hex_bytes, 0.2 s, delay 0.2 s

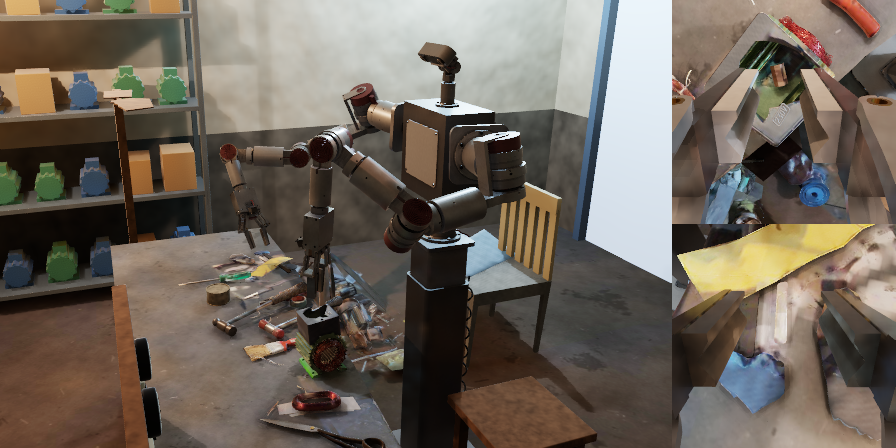R -266 843 2107, 33 82 -47, -81 0 -58, 43. L -50 689 1427, -6 100 3, 41 0 91, 24. Camera 899, 0 34 94, 100 0 0

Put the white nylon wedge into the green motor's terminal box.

7C17FD8477FB7CE81BCB4800800800800800800B0B
